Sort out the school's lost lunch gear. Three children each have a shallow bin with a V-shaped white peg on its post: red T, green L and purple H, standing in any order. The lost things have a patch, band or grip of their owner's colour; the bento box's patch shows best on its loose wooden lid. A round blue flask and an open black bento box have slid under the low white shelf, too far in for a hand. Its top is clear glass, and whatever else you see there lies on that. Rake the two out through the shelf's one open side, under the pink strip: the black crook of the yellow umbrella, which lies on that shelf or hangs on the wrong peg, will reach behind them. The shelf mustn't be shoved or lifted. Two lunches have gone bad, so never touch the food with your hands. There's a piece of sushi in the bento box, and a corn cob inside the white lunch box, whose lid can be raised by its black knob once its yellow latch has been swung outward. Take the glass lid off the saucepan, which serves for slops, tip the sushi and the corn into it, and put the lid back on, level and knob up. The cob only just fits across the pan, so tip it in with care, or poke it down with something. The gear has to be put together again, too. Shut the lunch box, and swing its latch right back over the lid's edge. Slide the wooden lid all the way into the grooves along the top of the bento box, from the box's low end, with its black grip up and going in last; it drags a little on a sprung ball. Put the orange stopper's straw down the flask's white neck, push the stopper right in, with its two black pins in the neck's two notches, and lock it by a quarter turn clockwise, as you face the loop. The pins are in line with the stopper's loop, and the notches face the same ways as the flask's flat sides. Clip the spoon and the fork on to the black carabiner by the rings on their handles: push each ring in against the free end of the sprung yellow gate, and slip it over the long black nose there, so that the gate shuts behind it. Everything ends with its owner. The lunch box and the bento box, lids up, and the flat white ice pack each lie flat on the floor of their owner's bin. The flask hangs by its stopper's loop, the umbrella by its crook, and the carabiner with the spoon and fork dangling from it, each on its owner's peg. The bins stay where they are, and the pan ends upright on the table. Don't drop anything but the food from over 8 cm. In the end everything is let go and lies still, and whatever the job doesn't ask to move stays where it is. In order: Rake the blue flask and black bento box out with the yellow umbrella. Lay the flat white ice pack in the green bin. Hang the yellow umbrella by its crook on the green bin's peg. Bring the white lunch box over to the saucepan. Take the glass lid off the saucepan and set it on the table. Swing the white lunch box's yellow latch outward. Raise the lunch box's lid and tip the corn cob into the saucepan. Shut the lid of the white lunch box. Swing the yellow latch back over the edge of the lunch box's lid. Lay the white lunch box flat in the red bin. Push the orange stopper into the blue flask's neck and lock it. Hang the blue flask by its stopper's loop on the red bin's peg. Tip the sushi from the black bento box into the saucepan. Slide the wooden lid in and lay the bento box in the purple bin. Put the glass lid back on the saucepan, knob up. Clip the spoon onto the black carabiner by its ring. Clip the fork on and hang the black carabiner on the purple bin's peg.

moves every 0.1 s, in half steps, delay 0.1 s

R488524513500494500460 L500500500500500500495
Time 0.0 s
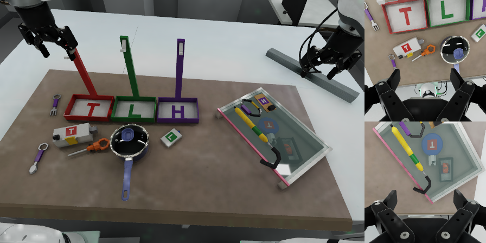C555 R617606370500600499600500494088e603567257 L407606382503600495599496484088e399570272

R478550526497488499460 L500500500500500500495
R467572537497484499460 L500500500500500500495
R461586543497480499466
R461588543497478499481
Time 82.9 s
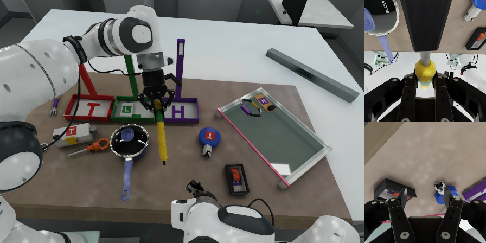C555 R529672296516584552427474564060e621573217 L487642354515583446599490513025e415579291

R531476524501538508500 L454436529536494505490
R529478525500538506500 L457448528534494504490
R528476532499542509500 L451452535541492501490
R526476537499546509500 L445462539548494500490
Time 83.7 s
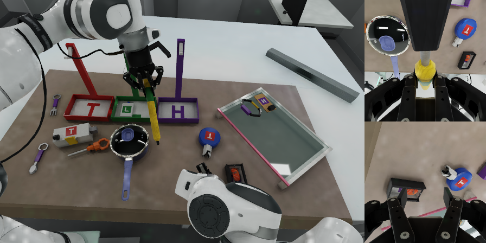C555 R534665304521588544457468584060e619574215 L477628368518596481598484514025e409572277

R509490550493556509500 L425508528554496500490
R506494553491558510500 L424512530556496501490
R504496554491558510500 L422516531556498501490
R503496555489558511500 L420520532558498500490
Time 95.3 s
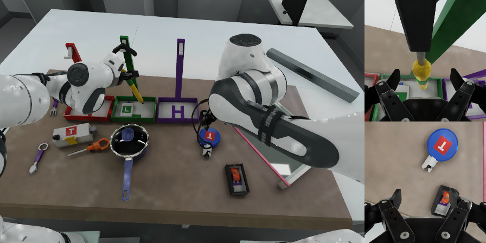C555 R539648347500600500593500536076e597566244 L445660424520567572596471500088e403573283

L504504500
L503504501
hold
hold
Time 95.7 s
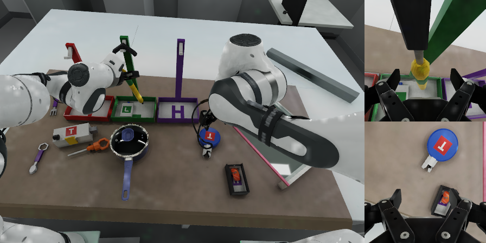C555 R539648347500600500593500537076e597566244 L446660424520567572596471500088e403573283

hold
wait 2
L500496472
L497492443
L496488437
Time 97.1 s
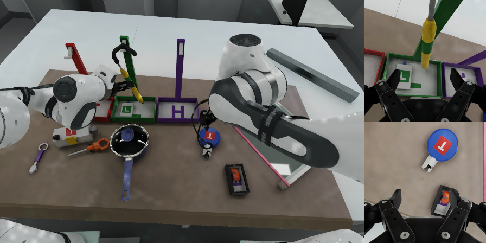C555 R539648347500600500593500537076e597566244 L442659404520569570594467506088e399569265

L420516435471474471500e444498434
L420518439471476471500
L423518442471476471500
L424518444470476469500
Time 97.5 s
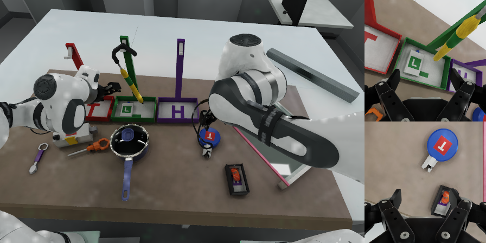C555 R539648347500600500593500537076e597566244 L429663397520576562586456527088e392568259

L428518443470476467500
L428516445471476466500
L431514446473476465500
L434514447473476465500
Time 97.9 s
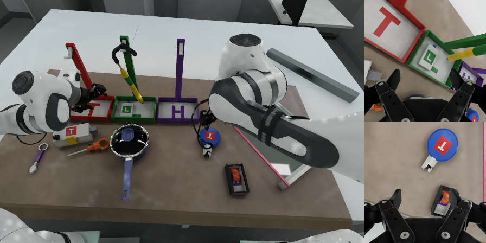C555 R539648347500600500593500537076e597566244 L415668391522583552573451548088e387569255

L436514448473476464500
L437512450474476463500
L436510454474474463500
L436506459474474463500
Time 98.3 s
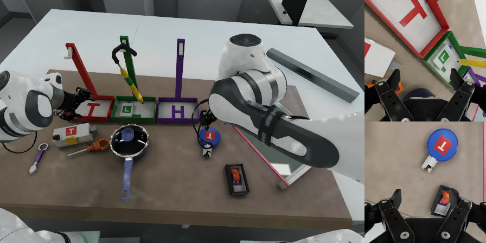C555 R539648347500600500593500537076e597566244 L403674384528587542557450566088e382569252

L434504464474472463500
L432500469474470463500
L431498472474470463500
L429500474474468463500
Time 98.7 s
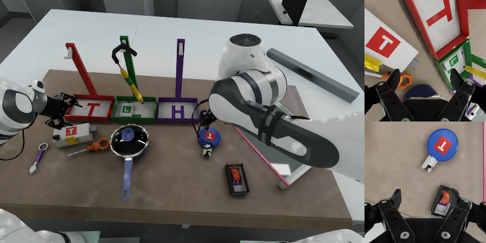C555 R539648347500600500593500537076e597566244 L392679377536587533538454580088e379570251

L428504477473468464500
R471504503500504500500 L434506486475472469500
R442510506500508500500 L439508492478474472500
R413514509500510500500 L445510498480476478500
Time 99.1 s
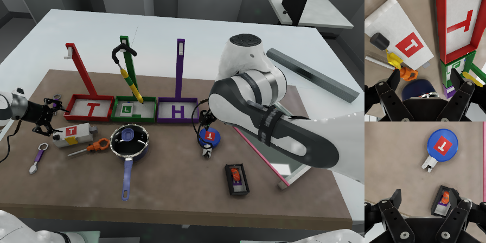C555 R538648348500600500593500537076e597566244 L381681371547584527518462591088e378571252

R394518510499512498500 L446510500480478478500e535494566
R386516516497514499500 L446510500481478480500e537496571
R386516522497514499500 L444510501481480480500
R387514524497514499500 L442510502481480480500
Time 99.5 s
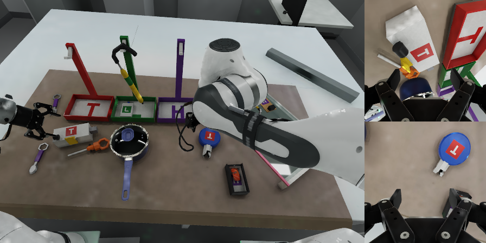C555 R525651347500600501595500533076e594567249 L373684367553582523503471596088e380570257

R389514525497514499500 L442512502481480480500
R389514523497514499500 L443512503483480479500
R387512524498514501500 L443512503483480479500
R386512522498514501500 L441514504484482481500
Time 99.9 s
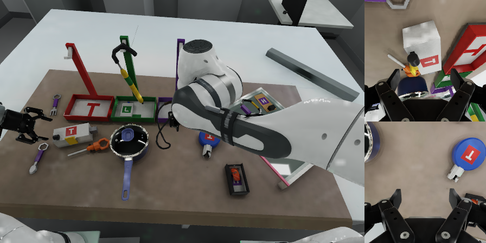C555 R511653349500600501596500528076e589569259 L365687363559578520490483598088e383570267

R386512522498514501500 L441514504484482481500
R386514522497516499500 L447516508487484484500
R387514519497516499500 L455516512490488485500
R393514519496514500500 L465514514495490487500
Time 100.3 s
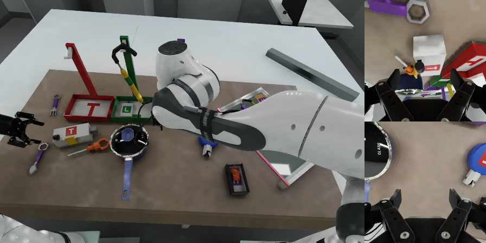C555 R496656350500600502597500522076e583572267 L358689360565574517478496598088e387573279

R418508516496512500500 L475510519498494490500
R431506515495510498500 L488510524503496492500
R442502512495510498500 L500508528507498495500
R445500509497510497500 L507506529509500494500
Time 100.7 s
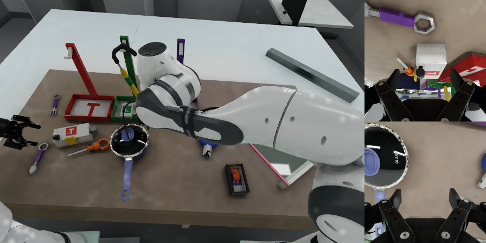C555 R484658352499600501598501519076e576576275 L354692359566573516474503596088e388576287

R451500507497510497500 L509506529509500494500
R457500506497508499500 L509504527511500496500
R464500506497508499500 L509504527511500496500
R470500506497508499500 L508504525511500496500
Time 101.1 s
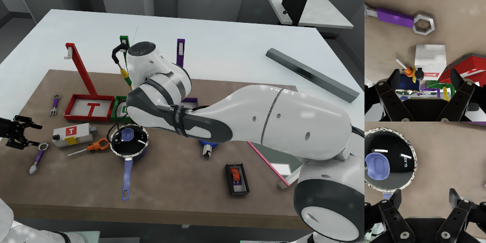C555 R478659353499600501599500516076e573579278 L355693359567573516473504596088e389576288

R472500505497508497500 L508504525511500496500
R471500503497508497500 L508506525509500496500
R471500503495506498500 L508508525509500496500
R477500503495506498500 L507506523509500496500
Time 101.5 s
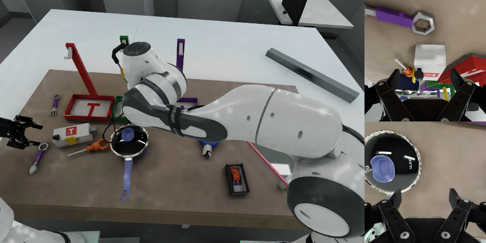C555 R475659353499600501599500515076e571581280 L355693360567573516473504596088e389576289

R484500504497506497500 L507504523511500496500
R489498504497506497500 L505502524511500496500
R491498504497506499500 L505502524511500496500
R492498501497506499500 L504502522511502496500
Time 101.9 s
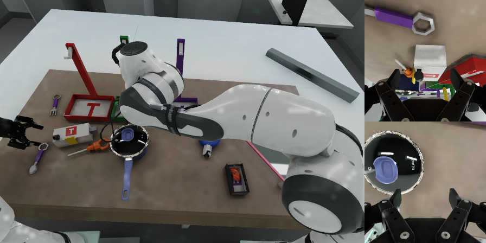C555 R474660353499600501599500515076e570582281 L356694360567573516473504596088e389577289

R494498500 L503502518509502496500
R494498500 L500502511506502498500
R494500500 L499498507
R494500500 L498496505
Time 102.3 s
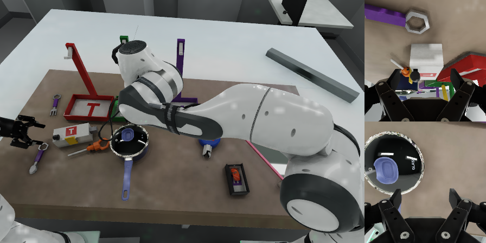C555 R473659353500600500599500512076e569583281 L356694362568571519473501596088e389577291

L498494505
L499496503
hold
R504498499
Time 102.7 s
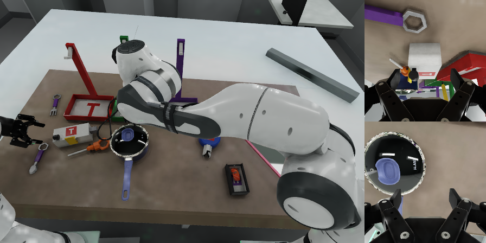C555 R472659353500600500599500512076e568584282 L356694363568571519474500596088e389578291

R504498499
R504498499
R504498499
R504498499
R504498499
R504498499
R504498499
R504498499
R504498499
R504498499
R504498499
hold
R504500499
R504502499
R504502499
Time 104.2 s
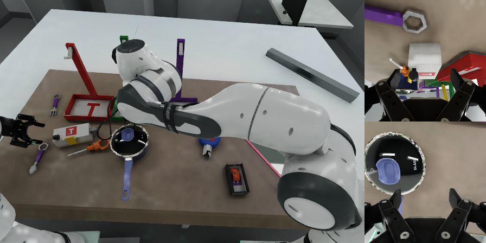C555 R473659353500600500599500512076e568584282 L356694363568571519474500596088e389578291

R504504499
R473508502500502500500
R443512503500504500500
R415516508500508500500
R390522512500510500500
R376528517498512501500
R389536523498512501500
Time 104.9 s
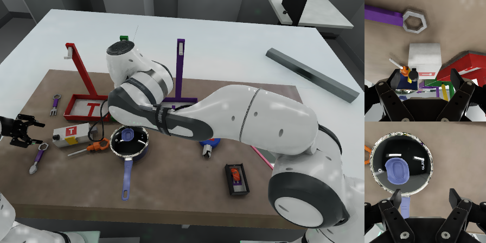C555 R465659352501600501600499509076e564588284 L356694363568571519474500596088e389578291

R406540525498510501500
R434552524498508501500
R454562520498506501500
R472568516 L516516502
